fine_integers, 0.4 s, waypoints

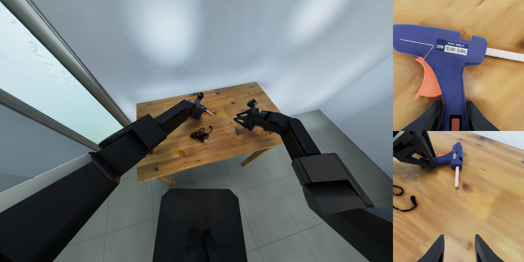R 596 -185 87, 51 68 -52, 80 -60 -1, 29. L 669 24 17, 43 -27 -86, -51 -86 1, 27. Base. Camera 218 25 585, 51 1 -86, 1 -100 0
59612,-18463,8678,-21571,-10665,-12122,2914,66940,2444,1697,27916,-7632,7583,2749,0,0,0

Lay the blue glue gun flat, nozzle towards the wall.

59625,-18444,8657,-21566,-10653,-12101,3040,65941,1671,4059,26984,-9848,7178,0,1,2,6
